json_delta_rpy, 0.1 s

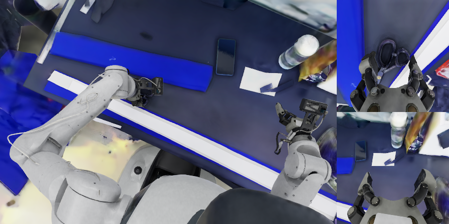R 457 -246 187, 80 12 -58, 14 -99 -1, 121. L 309 302 19, 7 -23 -97, -92 -39 3, 83. Camera 217 140 1033, 7 3 -100, 37 -93 0

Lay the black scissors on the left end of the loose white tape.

{"left": {"position": {"x": -4.6, "y": 7.0, "z": 14.2}, "rotation": {"roll": -0.2, "pitch": 0.1, "yaw": 0.0}, "grip": 0.36}}
